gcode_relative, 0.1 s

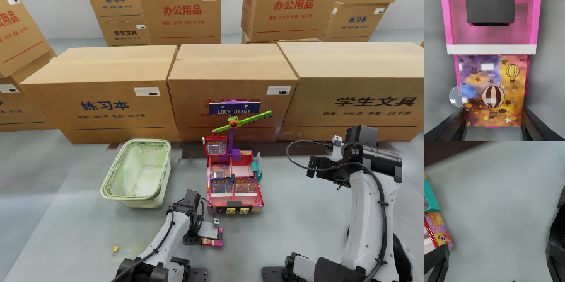R 250 -309 296, 42 -17 -89, -37 -93 0, 97. L 143 137 22, -1 -19 -98, -100 6 0, 52. Camera -71 69 822, 68 1 -73, -1 -100 -2

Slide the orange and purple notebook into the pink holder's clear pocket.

T1 G91 G1 X0.0 Y0.0 Z0.0 A0.0 B0.0 C0.0 S97.7
T2 G91 G1 X-1.0 Y2.7 Z-0.2 A0.4 B0.4 C0.0 S66.9
